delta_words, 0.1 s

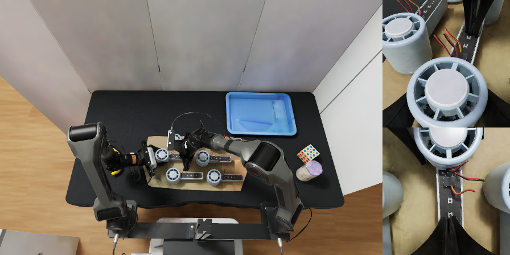R -41 961 355, -30 95 3, 4 -2 100, 0. L -130 984 362, 80 52 28, 31 4 -95, 59. Camera 1013, 0 89 46, 100 0 0

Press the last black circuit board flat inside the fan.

R right 1 down 4 tipaway 0 L left 1 down 2 near 1 tipleft 1 close 41
